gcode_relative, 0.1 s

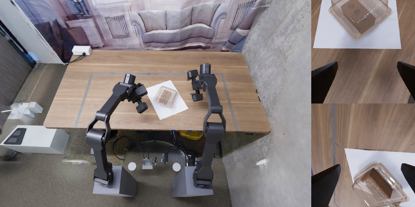R 532 -229 140, 49 26 -83, -81 -22 -54, 86. L 431 64 130, 26 -49 -83, -90 -43 -3, 86. Camera -97 -13 977, 51 0 -86, 1 -100 0

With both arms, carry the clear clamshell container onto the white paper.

M2
